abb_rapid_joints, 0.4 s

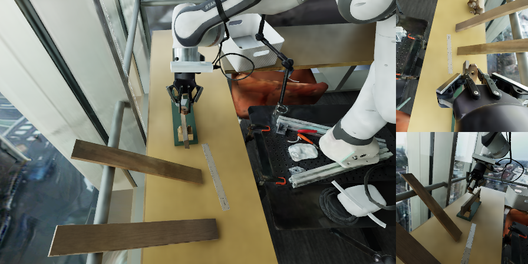R joints -17 28 1 -98 34 112 44, 636 -49 229, 1 55 -83, 97 19 13, 31. Camera 569 499 827, 2 -60 -80, -100 -3 0
MoveAbsJ [-16.5,28.1,0.9,-98.0,34.1,112.2,43.6], vmax, fine, tool0;
g_MoveTo 30.9;

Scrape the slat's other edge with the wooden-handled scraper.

MoveAbsJ [-13.3,22.0,3.6,-108.0,38.4,118.0,46.5], vmax, fine, tool0;
g_MoveTo 0.1;
